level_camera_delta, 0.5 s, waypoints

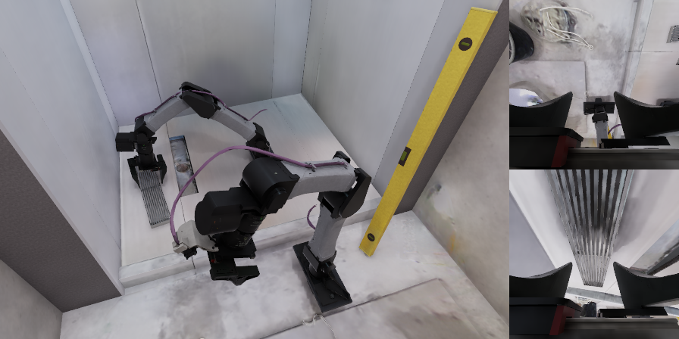R -434 958 874, -14 99 -6, 90 15 41, 87. L -53 637 337, -43 89 -14, -31 -1 95, 87. Camera 1004, 0 71 70, 100 0 0

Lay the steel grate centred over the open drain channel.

R493518497499500500500
